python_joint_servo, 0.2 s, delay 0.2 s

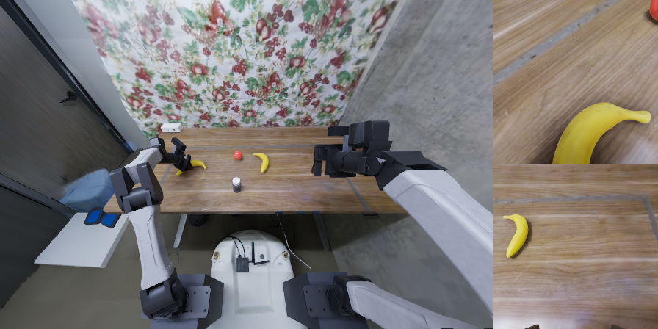R joints 0 72 71 -41 1 1, 338 -253 231, 75 -2 -67, -2 -100 0, 74. L joints 21 147 126 -38 42 54, 579 378 24, 60 -49 -63, -68 -73 -8, 66. Camera 11 24 618, 69 1 -72, -1 -100 -1
right.servo_j([-0.006, 1.262, 1.247, -0.714, 0.015, 0.010])
right.gripper.move(0.074)
left.servo_j([0.362, 2.568, 2.202, -0.658, 0.741, 0.939])
left.gripper.move(0.066)

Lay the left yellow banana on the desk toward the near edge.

left.servo_j([0.364, 2.584, 2.220, -0.653, 0.721, 0.924])
left.gripper.move(0.059)
